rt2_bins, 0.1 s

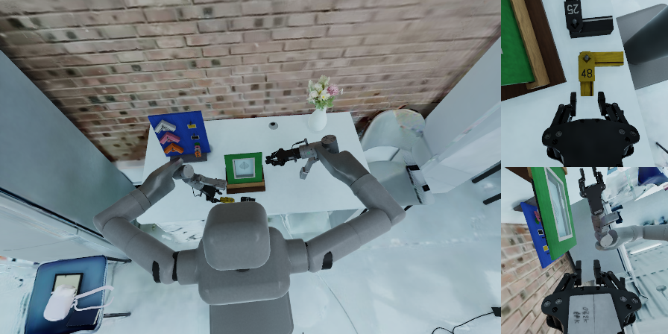R 419 -137 270, 4 93 -37, -92 17 35, 18. L 360 110 46, -12 -49 -86, -97 25 -1, 33. Camera -121 -28 1220, 47 -2 -88, -7 -100 -1

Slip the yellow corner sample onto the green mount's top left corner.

0 128 128 128 128 128 128 185 128 127 126 128 128 128 133
